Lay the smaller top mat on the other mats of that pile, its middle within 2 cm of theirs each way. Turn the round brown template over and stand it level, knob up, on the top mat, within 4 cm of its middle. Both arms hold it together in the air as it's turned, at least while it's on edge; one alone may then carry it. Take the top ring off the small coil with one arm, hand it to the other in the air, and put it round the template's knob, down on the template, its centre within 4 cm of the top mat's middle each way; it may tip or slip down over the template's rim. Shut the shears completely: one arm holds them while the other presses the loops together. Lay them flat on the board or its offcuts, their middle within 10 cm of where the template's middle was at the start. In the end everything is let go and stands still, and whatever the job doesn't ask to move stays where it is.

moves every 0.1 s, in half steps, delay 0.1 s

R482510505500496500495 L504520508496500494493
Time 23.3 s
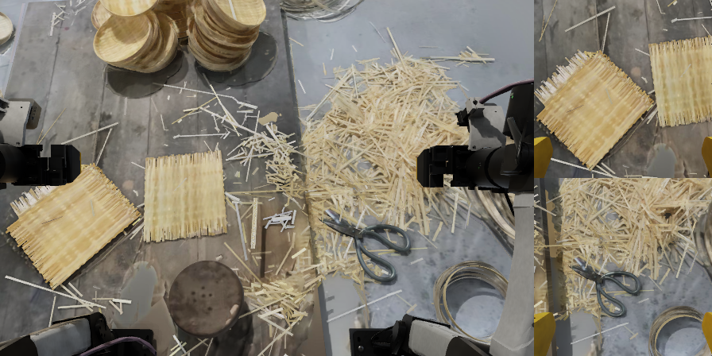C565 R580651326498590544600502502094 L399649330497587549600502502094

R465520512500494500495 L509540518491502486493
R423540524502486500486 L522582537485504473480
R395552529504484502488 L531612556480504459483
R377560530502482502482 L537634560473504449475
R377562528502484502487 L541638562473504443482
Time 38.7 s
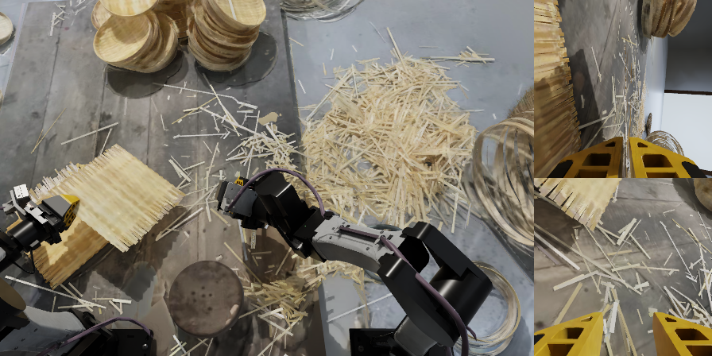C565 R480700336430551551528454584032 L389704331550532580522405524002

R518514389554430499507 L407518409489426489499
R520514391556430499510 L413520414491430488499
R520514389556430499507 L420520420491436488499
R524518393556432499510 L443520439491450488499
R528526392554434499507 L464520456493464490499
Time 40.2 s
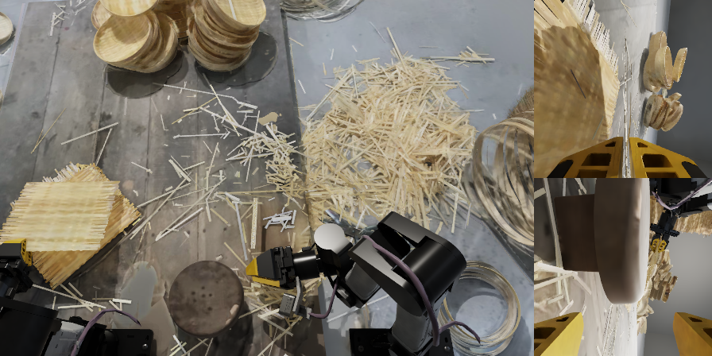C565 R490707293403518487482402499057 L366706309498533594499406533002

R518508463504486500500
R516504467502490500500
R517502471500492500500
R517502471500492500500
R511498477500492502500
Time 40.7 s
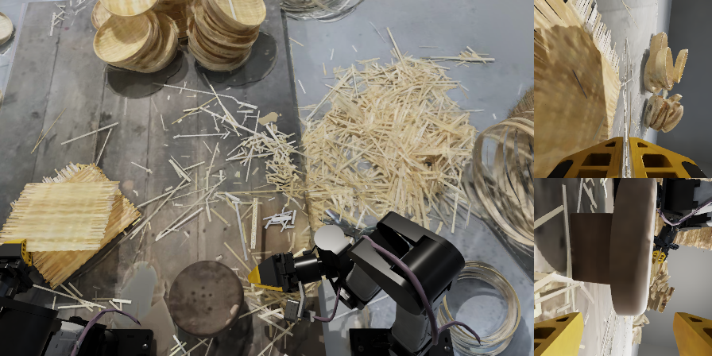C565 R491708290403519483482402495057 L366707309498534594498406534002

R505494488
R504494494
R502496498
hold
R500496502
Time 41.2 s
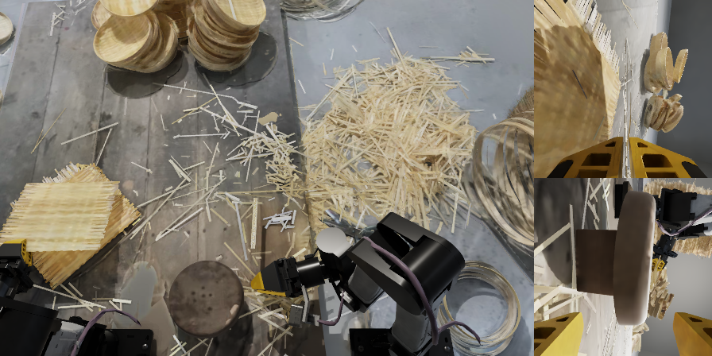C565 R492708287404518479482402495057 L366707309498534594499406534002

hold
hold
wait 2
L500506498
L500512498
L502524498
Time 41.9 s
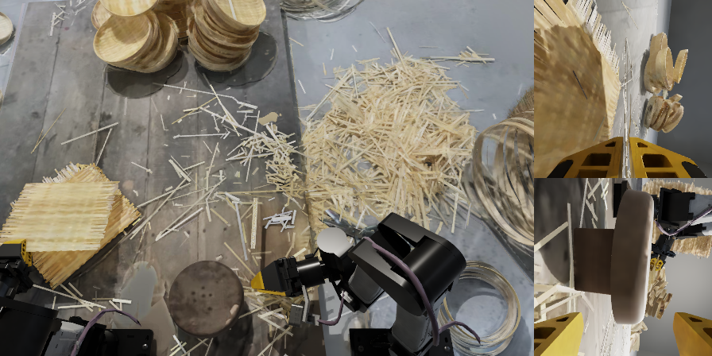C565 R492708287404518480483402494057 L366707309498534594499406534002

L504536498
L506532500498502496499
L506524500494502496499
L502514502488502501514
L502512504480502501505
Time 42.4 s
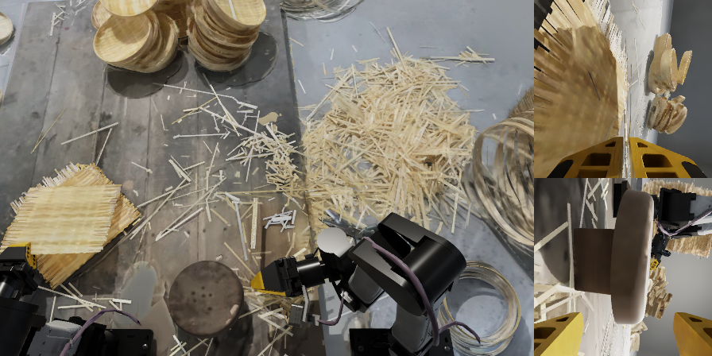C565 R492708287404518480483402494057 L366712309498535594497406535004

L494516504466502506506
L482514507457504512500
L472518505451504517513
L472524501447502519510
L474528497443500517512
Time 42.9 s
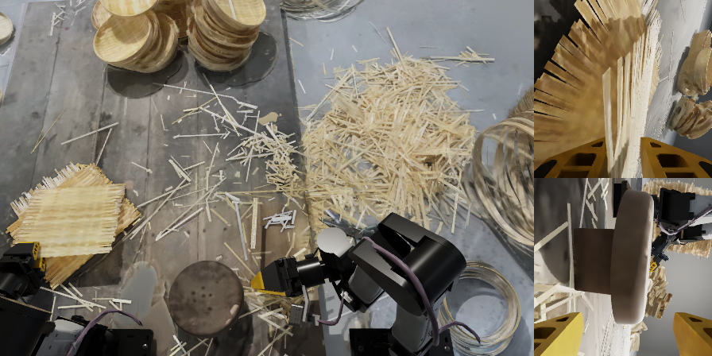C565 R492708287404518480483402494057 L369717308502556583492417556018

L474528495443500515508
L470522494449498515512
L469518490455498512509
L475512483468496510510
L479508481480498507507
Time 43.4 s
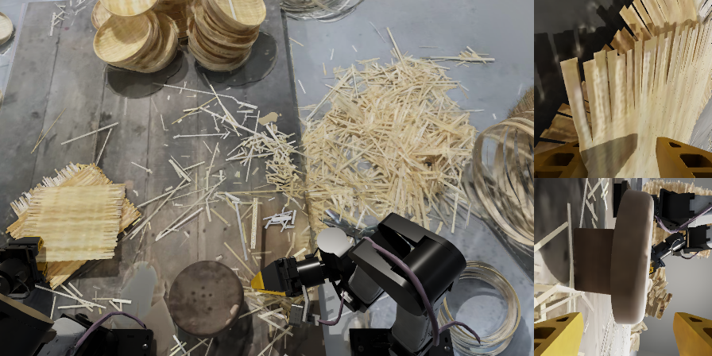C565 R492708287404518480483402494057 L368721306501579562496438578038

L483500479488498507506
L485496477492502506500
L484492469494502506500
L486488461496504508500
L486464459497504510500
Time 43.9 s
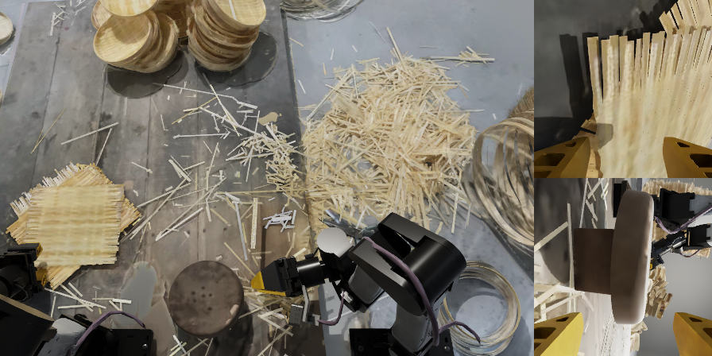C565 R492708287404518480483402495057 L368723301501582557493443582045

L486442461499506510500
L478424471503508514500
L471420481505510518500
L478442493505510516500
L482462501505510514500
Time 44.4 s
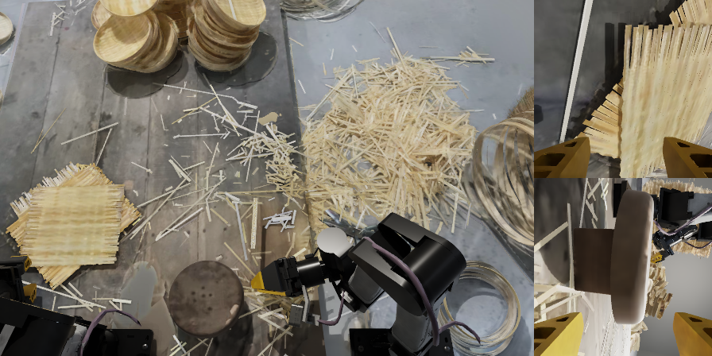C565 R492708287404518480483402495057 L368714292501584555491445583045

L486476505503508510500
L486478507502506508500
L486478507502504508500
L486480507502504508500
L490484505502504506500
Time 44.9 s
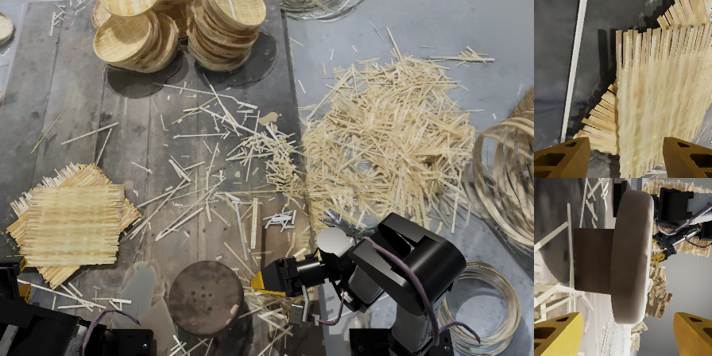C565 R492708287404518480483402495057 L367712292499583555495445583045

L496490504
L498496502
hold
hold
hold
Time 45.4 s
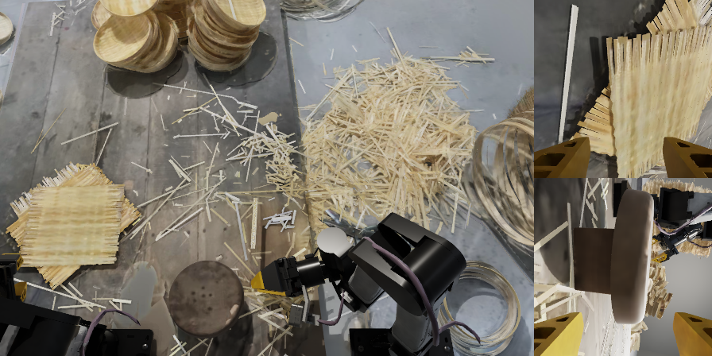C565 R492708287404518480483402495057 L366711292498583556498444583045

R490502499 L506488508500508504500
R480502497 L515476515498514508500
R462508492 L528448531497532522507
R443514487 L538430542496546532507
R435516491 L543418548494556540509
R438514497496504498500 L542418546492558542506
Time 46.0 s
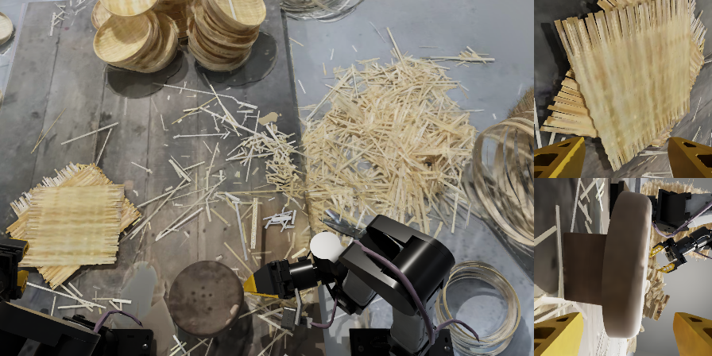C565 R487708286404517479484402493057 L372701299501582557519444581053

R448510499 L542422544490558543508
R454512498496504496500 L542422544490556545506
R464510500 L540422544490556545508
R470510500 L538422542490554545506
R480514497 L536422542490554547508
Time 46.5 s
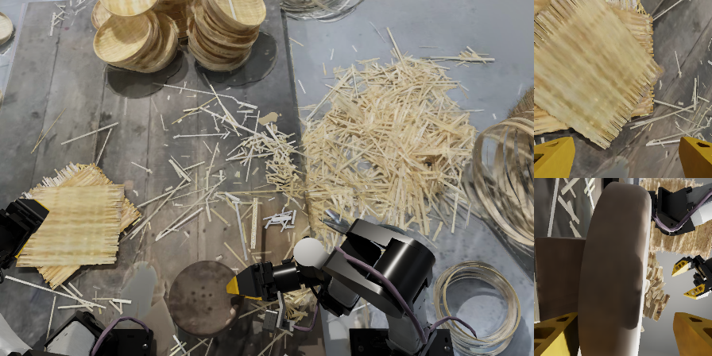C565 R480707285403517481484401494057 L383680311504583555566456562066

R484514497 L534426544490554547505
R486514497498498496460 L532428546490552547506
R486514497498498498460 L530428546491552549500
R486506497498496498464 L528428547491552549500
R488502495498496498470 L527428549491552549500
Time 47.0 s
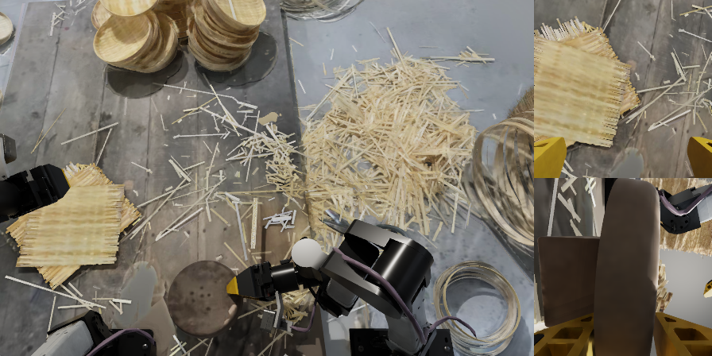C565 R479708285403517482483402495030 L395660322504585552594479527076

R490496495500496498470 L516446541492542540500
R492490494500498500470 L506464532496530534500
R492470494 L493488516495516524500
R492454494 L488502509495506516500
R494438494 L486510505495500510500
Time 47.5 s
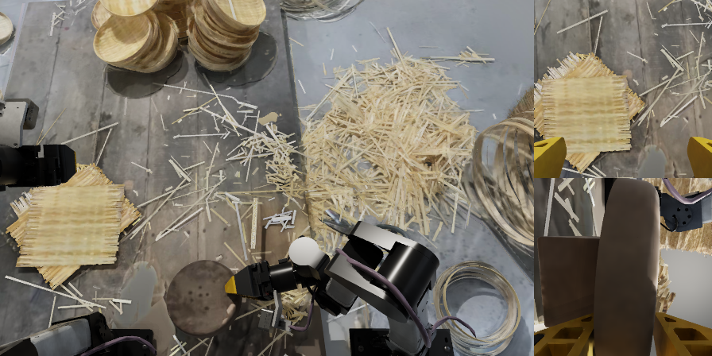C565 R478707285404520482481402497030 L401648329501586551600497502076

R492428494504496506490 L490510505494498508500
R492434494504496508472 L490510505494498506500
R488436497509494512473 L490510505494498506500
R486442497509494516473 L492510504496498504500
R484442497511492517490 L496506502
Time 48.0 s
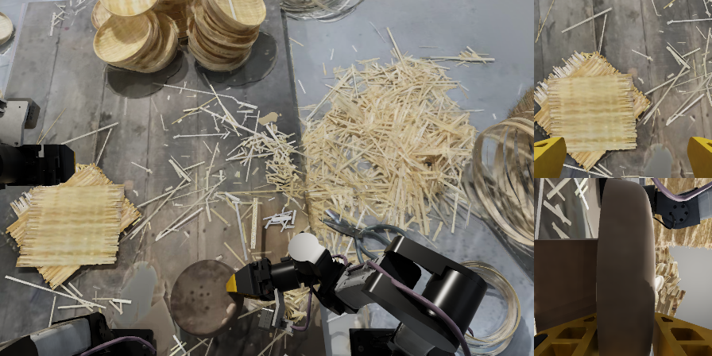C565 R479703285405525483475403501027 L400649330499587550600500502076

R482446497511492517490
R482446495511492517490
R484446495511492517490
R484444495511490517490
R484450495509492516490
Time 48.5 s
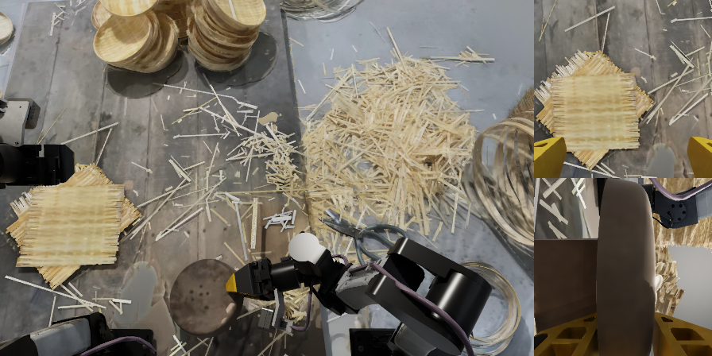C565 R479701285404524484476403500027 L399649330498587549600501502076

R486464497507492512490
R492480496504494508490
R498492498502496504490
R498496500
hold
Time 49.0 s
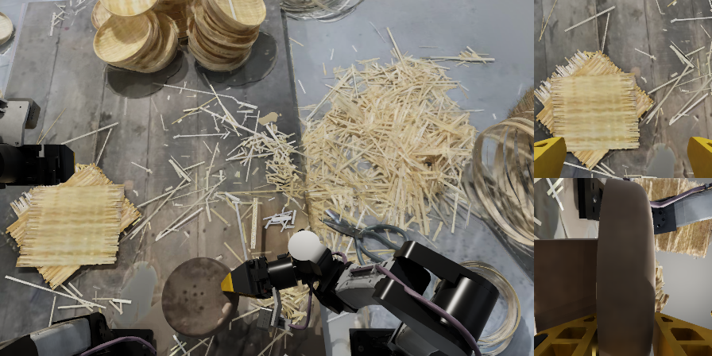C565 R477696285404519481482402496027 L399649330498587549600501502076

hold
hold
hold
hold
hold
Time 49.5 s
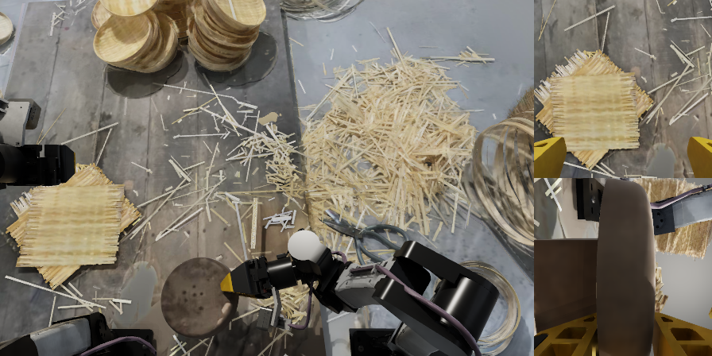C565 R477696284404518480482402496027 L399650330498587549600501502076

hold
R509496518500504502490 L508502500506506504500
R518492533498506502490 L516506499514514505500
R542480568494510506490 L536514494526530509500
R561468597493514510490 L552514489539542514500
R572458610491516513490 L565518487545554516500
R574452606489512515490 L569522486545558516500
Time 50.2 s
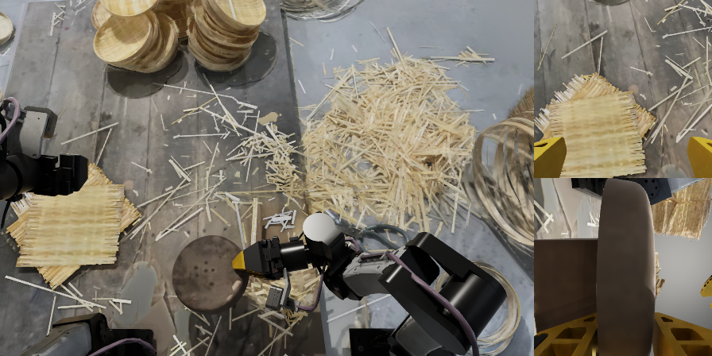C565 R484693298402514489486401498027 L404653332500576564599509489076

R573452598485508515490 L571528486543562518500
R573456594483506513490 L575532488543564518500
R573464594479508511490 L577530488543564520500
R573476596474508509490 L577530486543564520500
R556492577472508505490 L577530486545564520500
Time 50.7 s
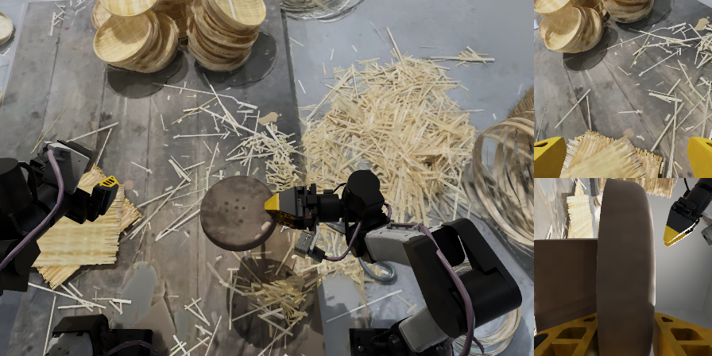C565 R500680322400502501498400498027 L418658332520551584588529462076

R543504558470506504490 L579532484545564520500
R523516527474502501490 L581534482545566522500
R511522513476500499490 L581532482545566522500
R506526508478502497490 L579532480547566522500
R505524512482506497490 L581536478547566522500
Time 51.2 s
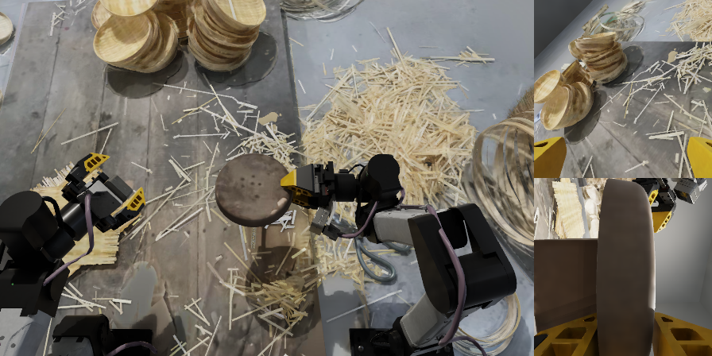C565 R506677330400498501502400504027 L432662332547523585565557449076

R505522516484508497490 L581540478545566524500
R505522516484510497490 L581546478543566524500
R505518516488508499490 L577546476543564524500
R505514514492508498490 L577548474545564524500
R503510510494506498490 L575548474545564524500
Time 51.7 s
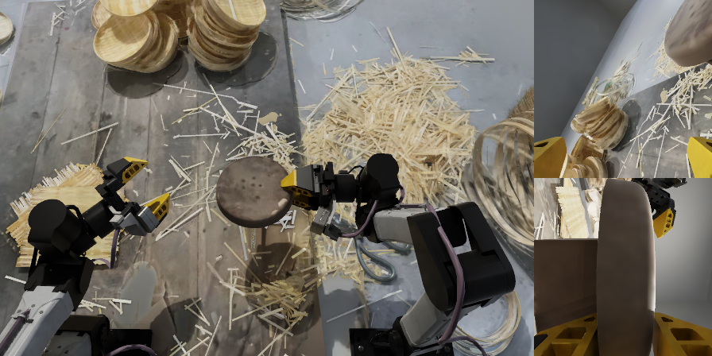C565 R506679331400499502501400509027 L446667331574503567536582456076

R500504504 L573550474545564524500
L571550474545562522500
L569542472549562521500
L555526479543552518500
L541504488541542512500
